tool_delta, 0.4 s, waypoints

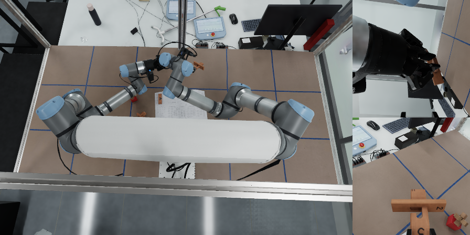R 104 1260 748, 56 78 26, 69 -27 -67, 27. L -50 1214 780, 95 9 31, -6 99 -9, 38. Camera 1635, -1 95 30, 100 1 0

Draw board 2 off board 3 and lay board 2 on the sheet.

R492474415545523494473 L500500500500500500501
